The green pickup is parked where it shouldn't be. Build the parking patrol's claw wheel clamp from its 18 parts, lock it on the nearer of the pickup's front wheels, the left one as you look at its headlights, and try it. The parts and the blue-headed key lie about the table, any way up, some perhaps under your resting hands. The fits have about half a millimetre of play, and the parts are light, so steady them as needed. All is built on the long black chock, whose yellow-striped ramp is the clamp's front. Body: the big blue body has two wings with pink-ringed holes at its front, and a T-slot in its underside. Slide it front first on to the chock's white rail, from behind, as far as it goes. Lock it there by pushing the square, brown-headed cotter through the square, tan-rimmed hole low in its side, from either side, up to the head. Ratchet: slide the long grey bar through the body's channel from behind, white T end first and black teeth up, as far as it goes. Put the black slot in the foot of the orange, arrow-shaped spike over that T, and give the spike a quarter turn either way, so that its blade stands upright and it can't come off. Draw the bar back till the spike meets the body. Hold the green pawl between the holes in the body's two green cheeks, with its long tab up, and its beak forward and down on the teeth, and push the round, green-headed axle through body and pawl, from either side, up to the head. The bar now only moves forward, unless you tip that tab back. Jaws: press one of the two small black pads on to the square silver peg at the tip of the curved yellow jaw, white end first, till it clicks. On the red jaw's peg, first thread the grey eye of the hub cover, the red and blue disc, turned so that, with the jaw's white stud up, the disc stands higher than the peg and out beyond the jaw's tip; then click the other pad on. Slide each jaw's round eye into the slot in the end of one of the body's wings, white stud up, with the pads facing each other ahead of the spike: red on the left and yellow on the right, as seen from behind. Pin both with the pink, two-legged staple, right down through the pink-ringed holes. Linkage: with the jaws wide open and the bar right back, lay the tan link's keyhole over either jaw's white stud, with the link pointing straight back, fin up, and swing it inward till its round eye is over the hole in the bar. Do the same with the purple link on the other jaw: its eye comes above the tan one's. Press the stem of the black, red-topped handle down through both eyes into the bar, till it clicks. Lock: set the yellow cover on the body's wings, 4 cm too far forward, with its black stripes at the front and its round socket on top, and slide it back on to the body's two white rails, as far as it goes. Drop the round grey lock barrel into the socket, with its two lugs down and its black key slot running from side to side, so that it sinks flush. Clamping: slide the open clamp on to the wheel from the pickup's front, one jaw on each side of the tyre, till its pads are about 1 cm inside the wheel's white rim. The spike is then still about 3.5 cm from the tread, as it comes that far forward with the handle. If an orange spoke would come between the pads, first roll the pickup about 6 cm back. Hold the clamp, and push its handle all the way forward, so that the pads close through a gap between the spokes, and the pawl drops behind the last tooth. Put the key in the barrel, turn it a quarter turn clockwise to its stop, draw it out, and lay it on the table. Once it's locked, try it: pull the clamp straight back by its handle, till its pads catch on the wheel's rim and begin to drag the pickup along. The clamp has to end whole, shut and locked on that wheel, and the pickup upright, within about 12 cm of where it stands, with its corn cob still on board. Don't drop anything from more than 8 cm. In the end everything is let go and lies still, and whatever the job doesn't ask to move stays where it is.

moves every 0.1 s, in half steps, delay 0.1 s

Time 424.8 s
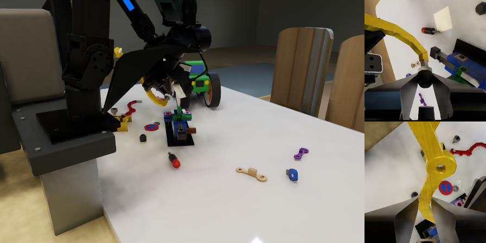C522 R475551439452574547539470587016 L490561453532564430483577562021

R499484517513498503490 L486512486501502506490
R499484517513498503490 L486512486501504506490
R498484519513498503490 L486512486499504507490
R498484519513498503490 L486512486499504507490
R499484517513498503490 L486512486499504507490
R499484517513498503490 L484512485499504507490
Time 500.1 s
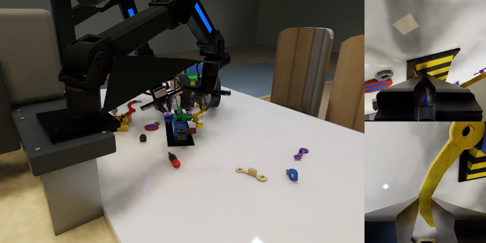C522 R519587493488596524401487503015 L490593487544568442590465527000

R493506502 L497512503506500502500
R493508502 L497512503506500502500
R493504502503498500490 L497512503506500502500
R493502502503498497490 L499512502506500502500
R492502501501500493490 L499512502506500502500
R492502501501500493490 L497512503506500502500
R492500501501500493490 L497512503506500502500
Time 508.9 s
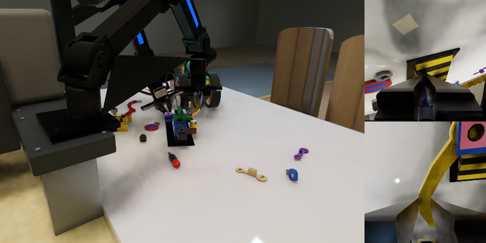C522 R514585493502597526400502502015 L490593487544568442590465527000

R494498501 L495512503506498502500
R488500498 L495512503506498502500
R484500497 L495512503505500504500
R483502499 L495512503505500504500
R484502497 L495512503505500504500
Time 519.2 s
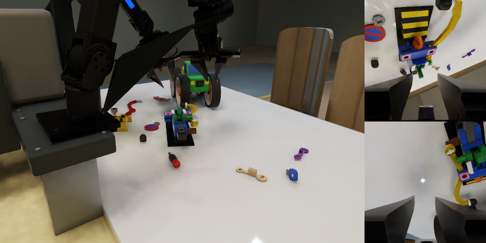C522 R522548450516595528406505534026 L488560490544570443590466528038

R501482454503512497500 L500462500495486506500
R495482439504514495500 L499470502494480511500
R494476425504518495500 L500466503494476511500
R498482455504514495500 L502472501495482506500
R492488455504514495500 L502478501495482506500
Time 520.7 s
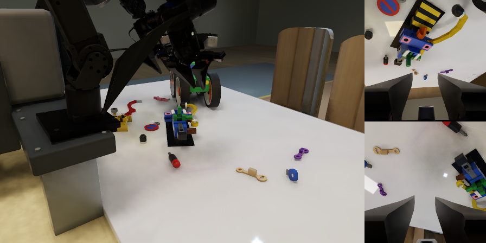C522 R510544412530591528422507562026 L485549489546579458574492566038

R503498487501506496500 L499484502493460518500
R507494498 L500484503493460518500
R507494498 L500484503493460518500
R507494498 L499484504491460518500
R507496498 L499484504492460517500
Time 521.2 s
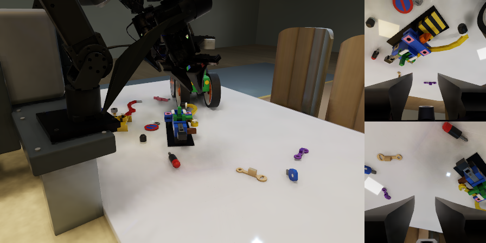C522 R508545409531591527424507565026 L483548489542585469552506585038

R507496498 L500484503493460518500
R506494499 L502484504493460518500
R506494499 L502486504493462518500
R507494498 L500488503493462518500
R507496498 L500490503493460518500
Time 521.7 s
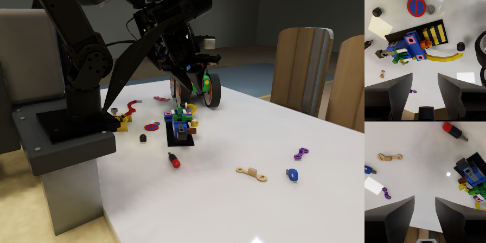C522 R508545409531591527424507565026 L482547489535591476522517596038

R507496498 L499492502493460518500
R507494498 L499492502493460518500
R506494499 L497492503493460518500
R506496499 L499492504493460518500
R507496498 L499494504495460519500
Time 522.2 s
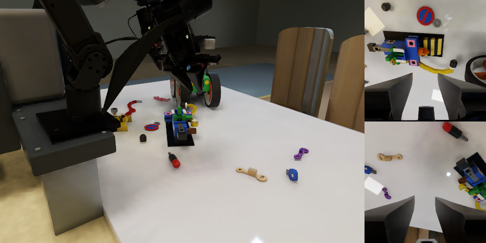C522 R509545409531591527424507565026 L480547488525595482489522597038

R507494498 L499496502495460519500
R506494499 L497496500495460519500
R506494499 L497496503495460519500
R507496498 L497496503495460519500
R507496498 L496498502495460519500
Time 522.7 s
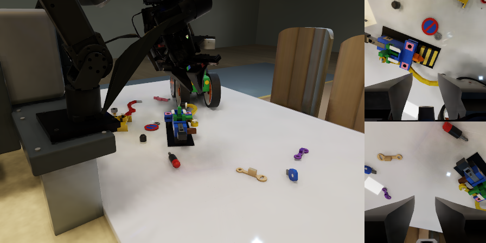C522 R509545409531591527424507565026 L479548488513598483456521588038

R507494498 L496500502495460519500
R506494499 L497500503495460519500
R506494499 L496502505495460519500
R507494498 L495504503495460519500
R507494498 L494508501495460519500
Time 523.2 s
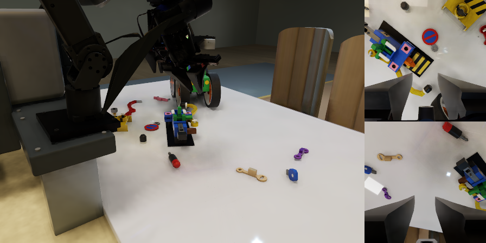C522 R509545409531591527424507565026 L478550487501598481429514569038

R507494498 L496512502495460519500
R507496498 L496514502495460519500
R506494499 L496534502495462519500
R506494499 L496552502495462519500
R507494498 L499566502496476512500
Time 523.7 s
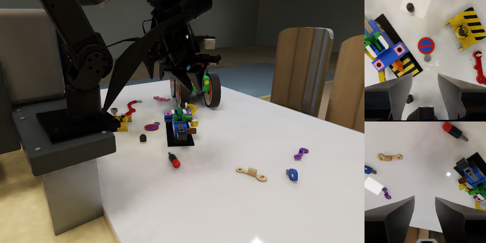C522 R509545409531591527424507565026 L476557486490597477411502546038

R507494498 L506568505499488502500
R507494498 L509568505501496496500
R506494499 L508546506
R506496499 L508546506
R507494498 L511550506
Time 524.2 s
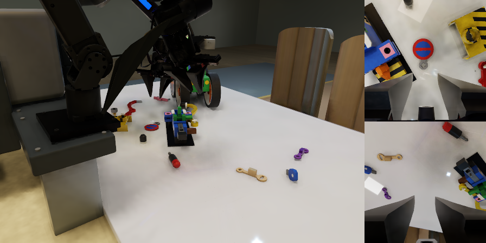C522 R509545409531591527424507565026 L475573486488596475408498539038

R507494498 L506554505
R507494498 L506542505
R507494498 L508528506
R506494499 L506522505
R506494499 L506518505
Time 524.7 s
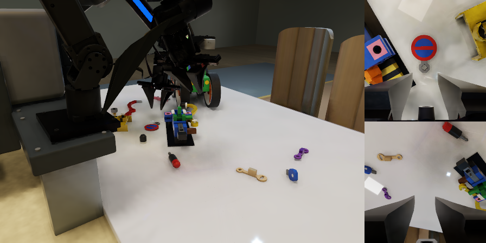C522 R509545409531591527424507565026 L475583486488596475408499539038

R507494498 L506516505
R507494498 L506514505
R507494498 L506512505
R506494499 L508512506
R506494499 L506512505
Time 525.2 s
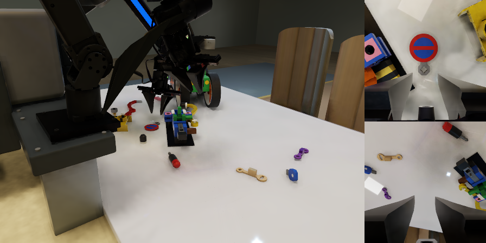C522 R509545409531591527424507565026 L475588486488596475408499539038

R507494498 L506506505
R507496498 L506500505
R507494498 L506496505
R507494498 L506496505
R506494499 L506498505
R506494499 L506496505
R507494498 L506496505
R507494498 L506496505
R507494498 L506496505
R506494499 L506496505
R506494499 L506496505
R507494498 L505496504
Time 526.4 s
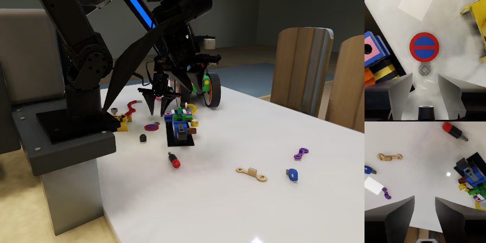C522 R509545409531591527424507565026 L475590486488596475408499539038

R507494498 L503498503
R507494498 L503498503
R507494498 L503498503
R506494499
R506494499
R507494498
R507494498 L500510500
R507494498 L498520499
R506494499 L497526497
R506494499 L495524496
R507494498 L497520495
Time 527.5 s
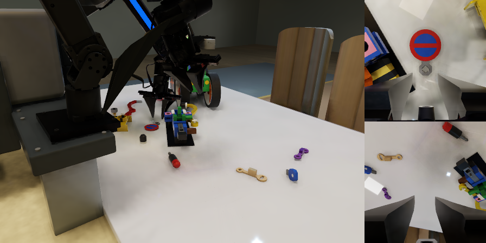C522 R509545409531591527424507565026 L476593487489596475408500539038

R507496498 L498516493
R507494498 L497516495
R507494498 L495518493
R506494499 L495516493
R506494499 L497510495
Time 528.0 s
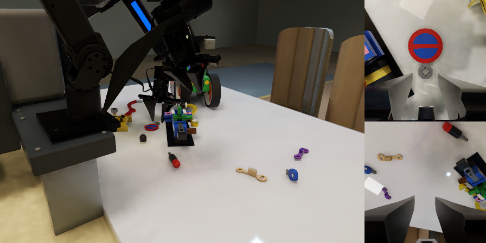C522 R509545409531591527424507565026 L476596486490596475408500538038

R507494498 L498504496
R507494498 L497502497499500502472
R507494498 L497502497499500502472
R506494499 L497502497499500502484
R506494499 L497502497499500502490
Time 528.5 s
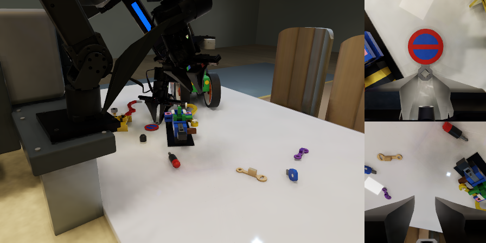C522 R509545409531591527424507565026 L476597486490596475408500538021

R507494498 L495502496499500502490
R507494498 L495502496499500502490
R507494498 L495502496
R506494499 L495502496
R506494499 L495502496
R507494498 L495502496
R507494498 L495502496
R507494498 L497502497
R507494498 L496502499
R506494499 L496502499
R506494499 L496502499
R507494498 L496502499
R507494498 L497502497
R507494498
R506494499
R506494499
R507494498
R503494513497488503500 L498476499498498499490
R499494527495472509500 L500450497494498498490
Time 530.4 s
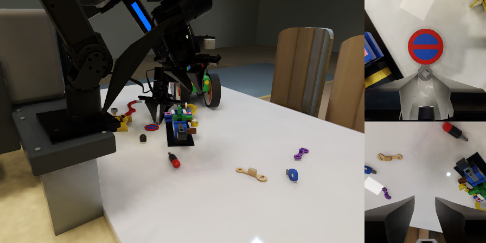C522 R509545409530591527424506564026 L475597486489596474408500538021

R495494537496462512507 L509440492485490490490
R493496538496460512507 L513444490475482483490
R493496538497460513507 L509460489471478482490
R493496538499460514500 L514464489469478480490
R490498538500460516506 L520464488469478478490
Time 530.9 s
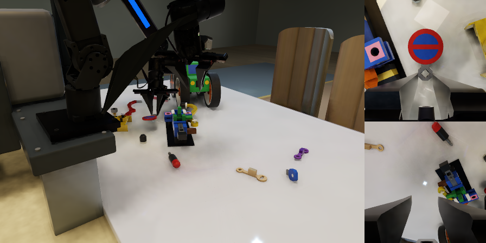C522 R507545418511595530408498540035 L474587483499591459404511526022

R487498538501458514505 L520464488470478476490
R486498540503458515506 L519464489470478476490
R486498540504458514500 L519462489470480476490
R484500539506460515506 L520460491469478478490
R484502539507460516505 L520460491469478478490
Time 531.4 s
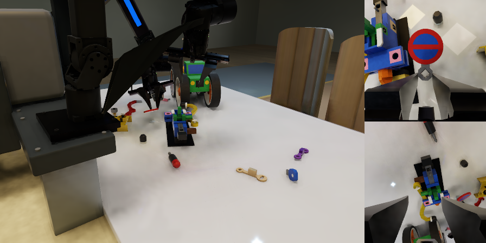C522 R505546427489594532401485509044 L475581480520577440404528504022

R484502539509460518507 L520460491470478476490
R481502539509460518505 L520458491469478475490
R480502541512460517506 L520458491469478475490
R479504539513460518500 L521456494469478475490
R479506539515462520507 L520466498481488482490
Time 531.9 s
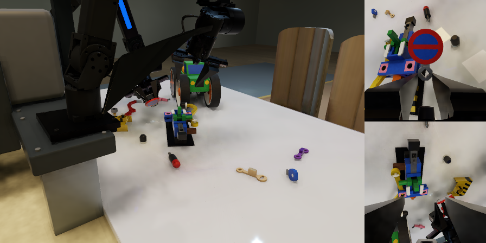C522 R503547438467589532406473478054 L475575476541557429410538478022

R477506541516464521505 L519476502492496488490
R474506541518464522506 L515484504499500492490
R476508540521464522500 L512486504501500493490
R474510538521466522500 L510486503501500493490
R473510540522468523500 L510486503501500493490
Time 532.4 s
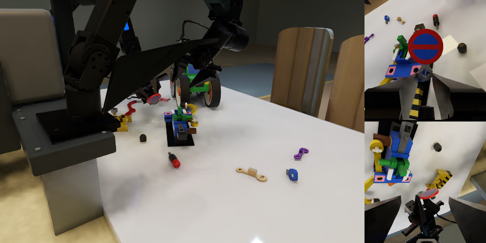C522 R499551448445577531422465449062 L476573476546551427413540472022

R470510540524470524500 L510486503501500493490
R469512539525472526500 L510488503499500494490
R470514537527474524500 L510488503
R469518539528474525500 L509488502499500494490
R465518534524480522500 L509488502499502494490
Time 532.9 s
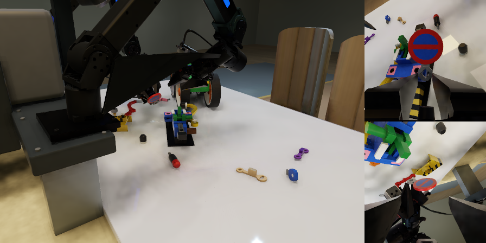C522 R494556459426560531442466426062 L476573476547551427413540472022

R463516524517488517500 L507488503501502493490
R469510519513492513500 L509488502501502493490
R479508516510494510500 L507488503
R480506509505498507500 L506488502
R479504504 L507488503
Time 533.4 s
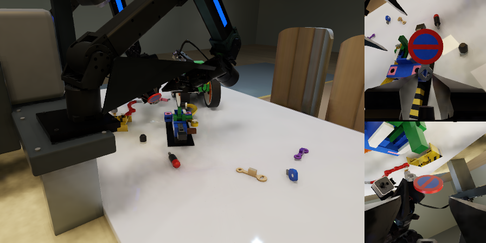C522 R487561465418549530452471417062 L477573476547551427413540472022

R482504503 L509488502
R486500504 L509488502
R486500504 L509488502
R486500504 L509488502
R487498503 L507488503
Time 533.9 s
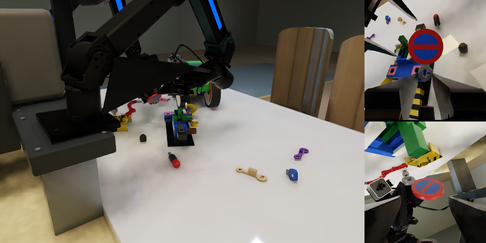C522 R484563466418548530453472417062 L477573476547551427413540472022

R493496502 L506490502
R497494500 L506490502
R498492499 L506490502
R497492497 L506490502
R498492499 L506492502
R498492499 L506492502
R498492499 L506492502
R498492499 L506492502
R498492499 L506492502
R498494499 L506492502
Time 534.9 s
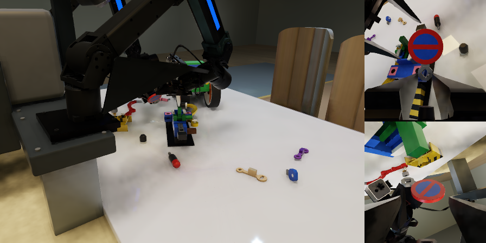C522 R483563466418548531452472417062 L477572476547550427413541472022

R500496497 L506492502
L504492501
L503494503
L502496501
hold
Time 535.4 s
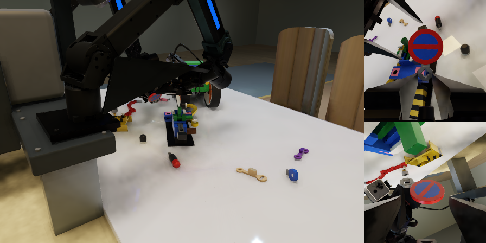C522 R483563466418548531452471417062 L477571476547550427413542472022

hold
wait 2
R487506503
R481510505
R478512508502500501500
R484510507
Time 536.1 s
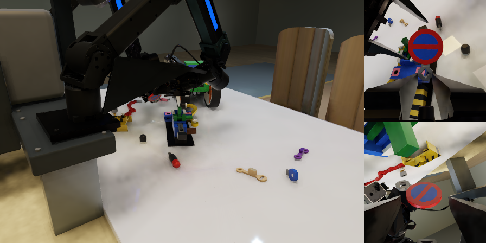C522 R480564466417547530453470417062 L477571476547549427414542473022

R488508508
R488508508
R487508510
R488508508
R492506507
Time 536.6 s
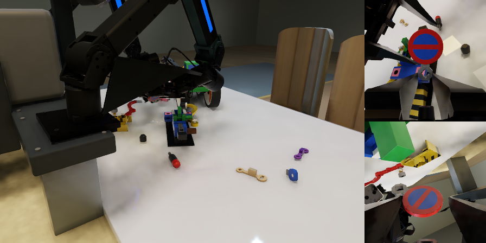C522 R477565467417546530453470417063 L477571476547549427414542473022

R496504505
R499502504
R499502504503500500477
R499502504503500500477
R499500502500500500487
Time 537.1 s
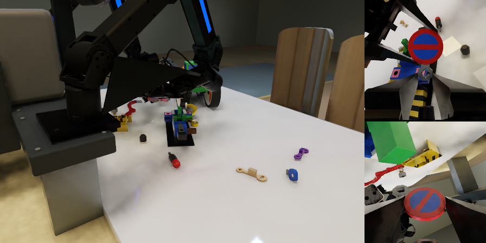C522 R476566468417546531452470417052 L477571476547549427414542473022

R499500502500500500489 L503502503
R499502502500500500489 L503502503
R499500502500500500489 L502502501
hold
L503502503
L502502501
L502502501
L503502503
L503502503
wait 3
L502502501502498501514
L502502501502498501510
L500502500500500500506
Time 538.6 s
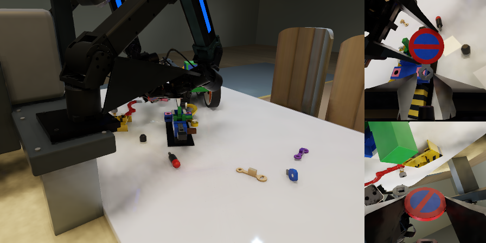C522 R476566468417546531452470417051 L478571476548549427414543472028

L497502497
L497500497
L495502496
L495502496
L495502496
L495502496
L495502496
L495502496
L495502496
L497500497
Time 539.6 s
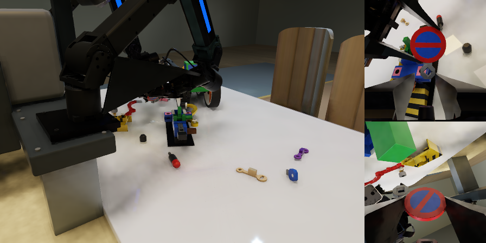C522 R476566468417546531452470417051 L478571477548550428414543472031

L497500497
L497500497
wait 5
L490490512
L481480526
L478472534
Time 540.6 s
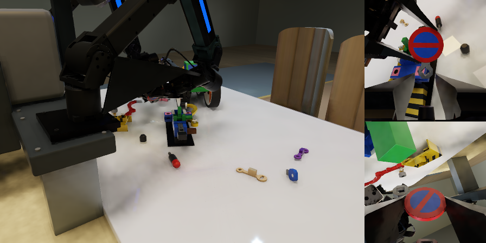C522 R476566468417546531452470417051 L476571478547549427414542472031

L480472531
L489482514
L495492503
L501494498
L503494500
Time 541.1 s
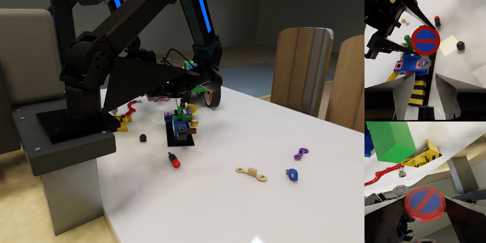C522 R476566468417546531452470417051 L473567482548549427414542472031

L503494500
L503496500
L504496501
L503496500
L503496500
L503496500
L503496500
L503496500
L503496500
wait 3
L497510526509498505500
L493522551517494511500
L482534570525490517500
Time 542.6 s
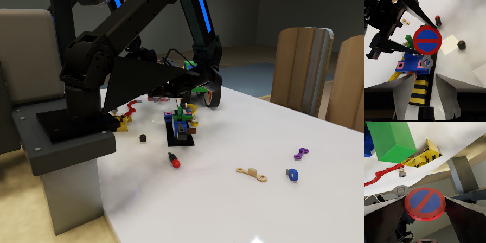C522 R476566468417546531452470417051 L474567485548551429414543473031

L473540571524490522500
L475536557521492519500
L470534556519492521500
L467532563521494522500
L465530562521494522500
